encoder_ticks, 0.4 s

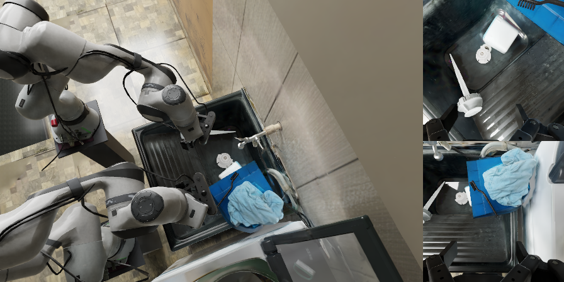R joints -10 -49 7 -160 8 128 -9, 369 -299 1183, 29 -1 -96, 0 -100 1, 88. L joints -43 4 8 -132 -2 144 7, 451 -32 1042, 10 -9 -99, -66 -75 0, 85. Camera 377 -398 2134, 11 28 -95, 93 -37 0
1938,1494,2131,226,2143,3504,1947,88,1557,2097,2136,543,2025,3686,2125,85

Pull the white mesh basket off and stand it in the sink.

done
